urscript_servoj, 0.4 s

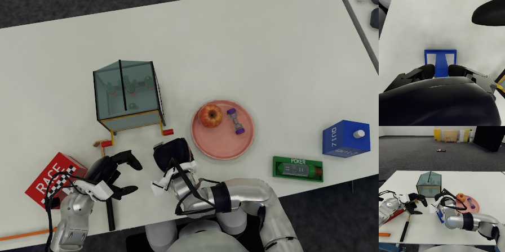R joints -47 -8 74 -6 -72 69 58, 293 38 96, -2 6 -100, 88 48 1, 19, tips -19 71 129, -19 96 123, -47 35 52. L joints -9 64 -20 -19 -23 22 -24, 267 132 126, -26 -77 -58, 95 -33 1, 39, tips 21 60 133, 19 102 131, 49 36 55. Camera 181 6 755, 30 -5 -95, -18 -98 0
servoj([-0.8129, -0.1452, 1.2910, -0.1028, -1.2653, 1.2112, 1.0207]) # right
rq_move(205) # right
set_thumb([-0.019, 0.071, 0.129]) # right
set_index([-0.019, 0.096, 0.123]) # right
set_middle([-0.047, 0.035, 0.052]) # right
servoj([-0.1656, 1.1139, -0.3518, -0.3385, -0.3946, 0.3923, -0.4177]) # left
rq_move(153) # left
set_thumb([0.021, 0.060, 0.133]) # left
set_index([0.019, 0.102, 0.131]) # left
set_middle([0.049, 0.036, 0.055]) # left

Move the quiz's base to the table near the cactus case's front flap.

servoj([-0.8207, -0.1494, 1.2855, -0.1109, -1.2676, 1.2109, 1.0332]) # right
rq_move(139) # right
set_thumb([-0.020, 0.062, 0.131]) # right
set_index([-0.021, 0.103, 0.125]) # right
rq_move(139) # left
set_index([0.018, 0.102, 0.131]) # left
